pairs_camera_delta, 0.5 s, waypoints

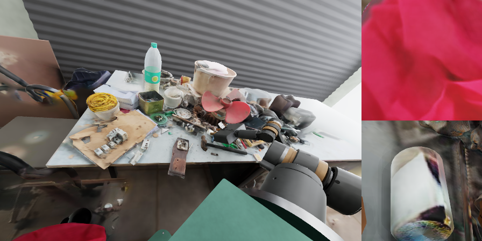R 200 66 717, -47 2 88, 80 -41 43, 42. L -696 610 405, -55 27 79, 71 -35 61, 72. Base. Head -42 45. Camera 511, 20 -75 -63

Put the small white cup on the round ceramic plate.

R: position x=-15 y=+0 z=+28 grip=-2 | L: position x=+0 y=+0 z=+0 | base forward=+0 left=+0 turn_left=+0.0 | head pan=+0.0 tilt=-0.1
